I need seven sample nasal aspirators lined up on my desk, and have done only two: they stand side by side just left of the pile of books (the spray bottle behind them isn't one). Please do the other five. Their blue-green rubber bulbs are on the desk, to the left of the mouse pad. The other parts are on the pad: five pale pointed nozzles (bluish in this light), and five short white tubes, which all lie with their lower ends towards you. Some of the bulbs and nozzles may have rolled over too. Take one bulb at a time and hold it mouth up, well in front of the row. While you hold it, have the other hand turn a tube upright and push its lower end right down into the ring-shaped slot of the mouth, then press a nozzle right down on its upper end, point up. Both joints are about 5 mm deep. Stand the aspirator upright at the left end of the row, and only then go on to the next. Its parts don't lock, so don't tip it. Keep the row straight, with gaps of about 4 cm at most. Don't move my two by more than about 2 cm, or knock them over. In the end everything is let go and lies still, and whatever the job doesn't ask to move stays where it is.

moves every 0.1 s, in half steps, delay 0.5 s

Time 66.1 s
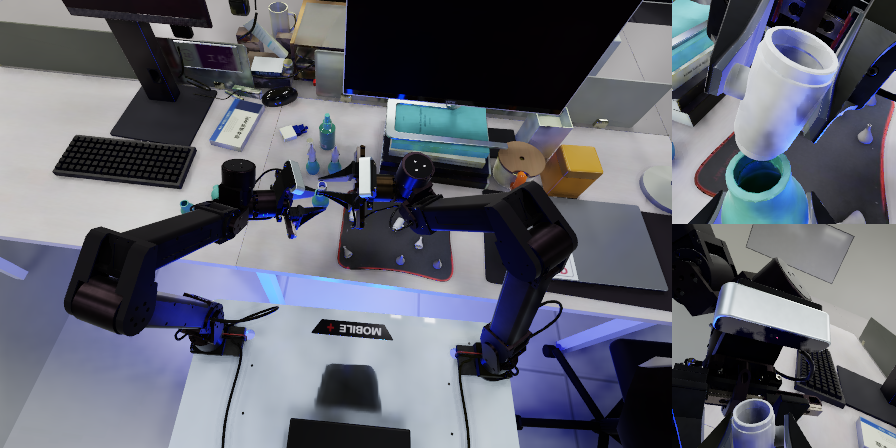C560 R491654357400491498502463593023 L494668358594525524525502403038

R499508503
hold
hold
hold
hold
hold
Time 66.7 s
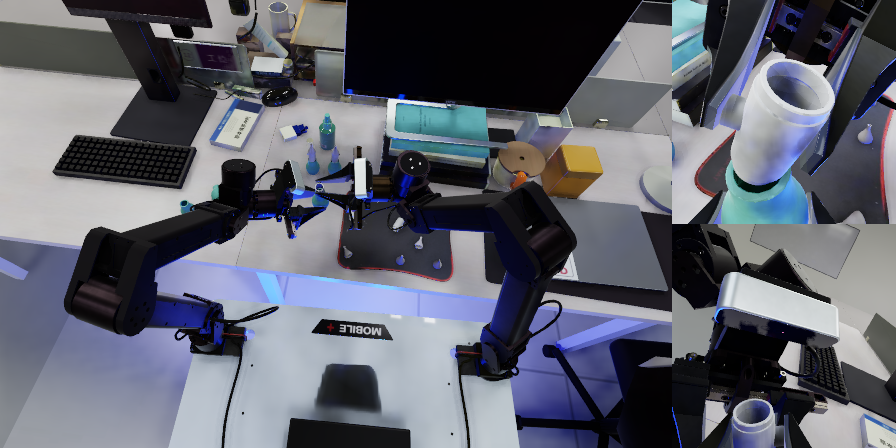C560 R490655357400494497500462592023 L494668358594525524525502403038

hold
R500504500
R500504500
R500506500
R500504500
R499504498
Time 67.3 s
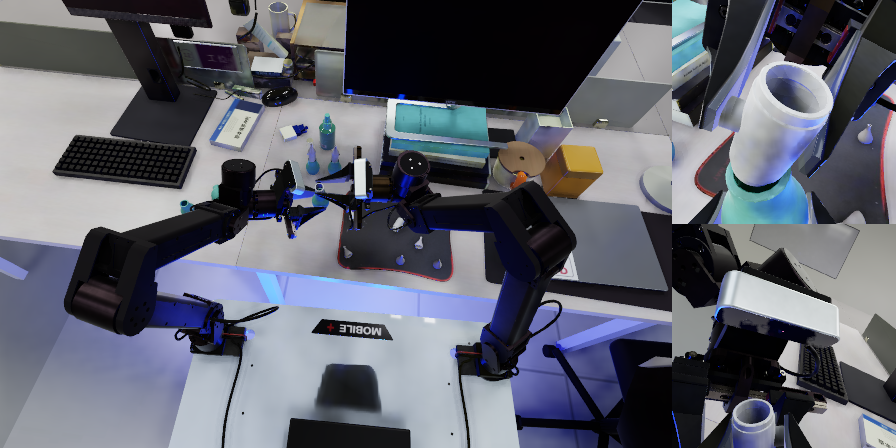C560 R490655357400494498500461592023 L494668358594525524525502403038

R500504494
R501504491
R501506489
R501506491
R500508494
R501508497483496499490
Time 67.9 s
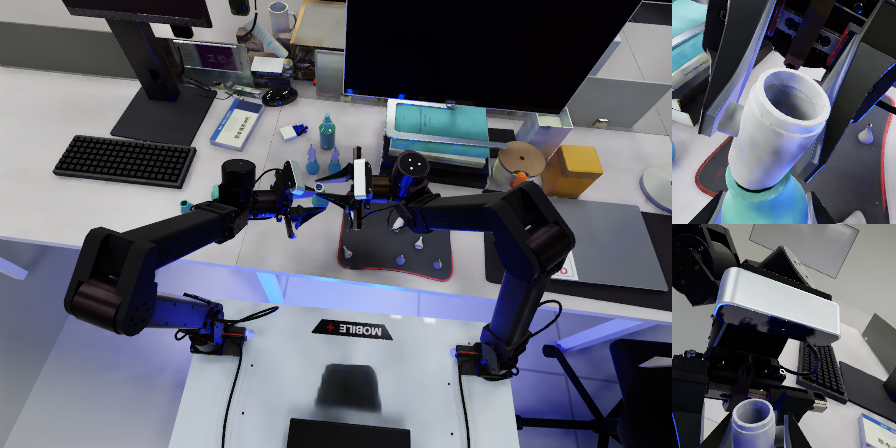C560 R490656357400494498501461592023 L494668358593526525525502403038

R502508499468496500490
R501510502460494499490
R501510504457494497490
R501512504455494498490
R501512504454494496490
